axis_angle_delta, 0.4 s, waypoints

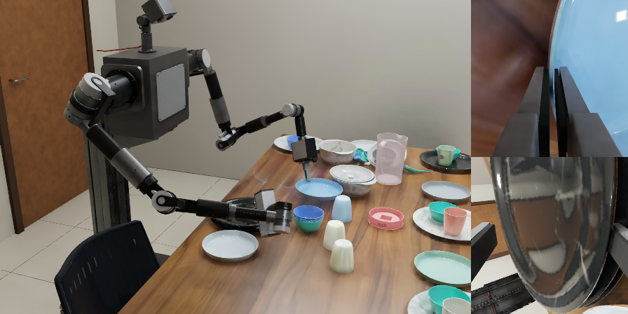R 452 -80 65, -50 68 -54, 32 -44 -84, 60. L 544 340 69, 26 -33 -91, 56 -71 42, 2. Camera 946 -1679 907, -32 88 -34, 94 34 0

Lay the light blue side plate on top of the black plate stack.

right position: 2.4 -3.2 2.3; rotation: 0.49 -0.86 0.13 0.2; gripper: 6.0
left position: -0.1 -0.3 3.9; rotation: -0.39 -0.84 -0.37 0.4; gripper: 0.0
